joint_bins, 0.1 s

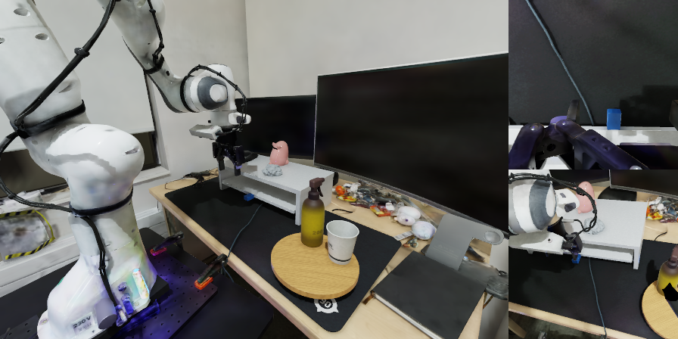R joints 8 -16 -7 -154 -5 138 14, 402 7 181, 0 0 -100, 19 98 0, 88. Camera -139 -500 449, 76 56 -33, 58 -81 -5

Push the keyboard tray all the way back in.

done
